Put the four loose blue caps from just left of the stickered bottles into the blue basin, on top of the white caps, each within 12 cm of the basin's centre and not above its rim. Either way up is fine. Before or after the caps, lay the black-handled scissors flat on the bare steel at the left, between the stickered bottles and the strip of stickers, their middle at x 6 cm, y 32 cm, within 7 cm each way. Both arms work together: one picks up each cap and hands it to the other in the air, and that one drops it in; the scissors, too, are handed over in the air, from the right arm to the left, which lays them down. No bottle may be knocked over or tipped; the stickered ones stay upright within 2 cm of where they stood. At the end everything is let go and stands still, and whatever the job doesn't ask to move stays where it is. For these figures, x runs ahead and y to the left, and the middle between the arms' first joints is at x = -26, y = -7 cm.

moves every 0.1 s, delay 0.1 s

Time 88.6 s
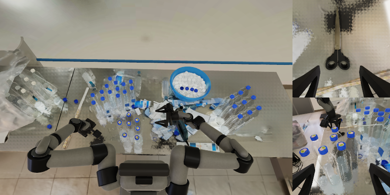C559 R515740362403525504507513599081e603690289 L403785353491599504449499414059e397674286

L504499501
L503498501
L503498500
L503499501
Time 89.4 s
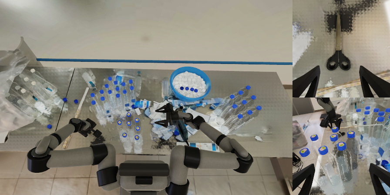C559 R515740362403525503507512599081e603690289 L404785353491600504449499414059e397674286

hold
hold
hold
hold
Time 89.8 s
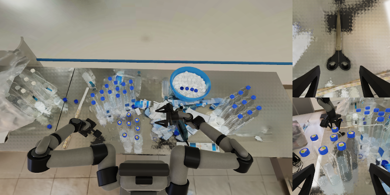C559 R515740362403525503507512599081e603690289 L404785353491600504449499414059e397674286

hold
hold
hold
hold
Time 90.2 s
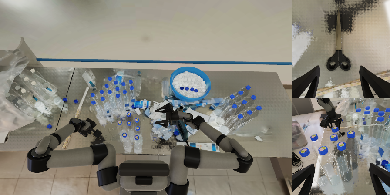C559 R515740362403525503507512599081e603690289 L404785353491600504449499414059e397674286

done
